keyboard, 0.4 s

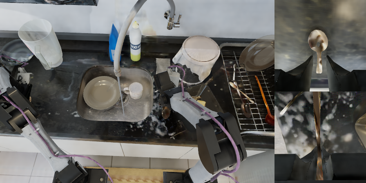R 154 804 381, 21 83 51, 97 -10 -23, 7. L -552 834 372, 0 100 -1, 100 0 -4, 24. Camera 849, 1 88 48, 100 -1 0

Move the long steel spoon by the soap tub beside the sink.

R> d1 r1 w1 x7
